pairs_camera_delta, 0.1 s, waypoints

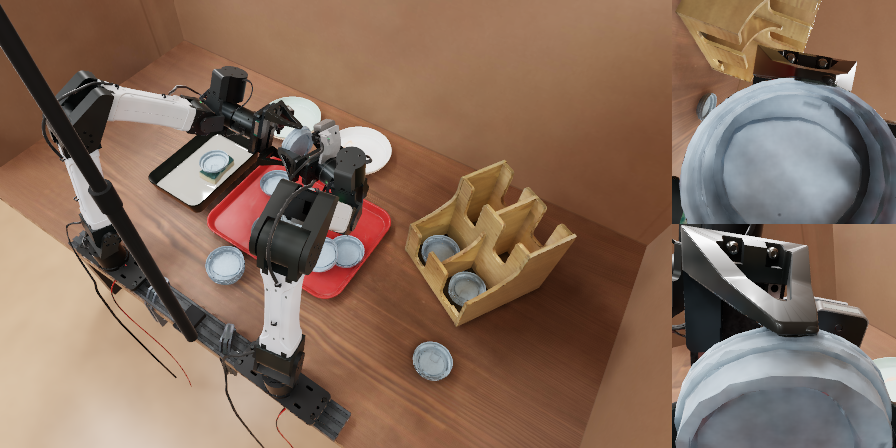R -84 -174 1016, -69 -60 40, 71 -45 54, 88. L -96 -175 1016, 88 45 -15, 26 -72 -65, 95. Camera 965, 0 -58 -81

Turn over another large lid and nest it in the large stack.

R: position x=+0 y=+0 z=+0 rotation rx=-0.4 ry=+0.6 rz=+0.2 grip=-3 | L: position x=+3 y=-3 z=+4 rotation rx=+0.5 ry=-0.9 rz=-1.1 grip=+1
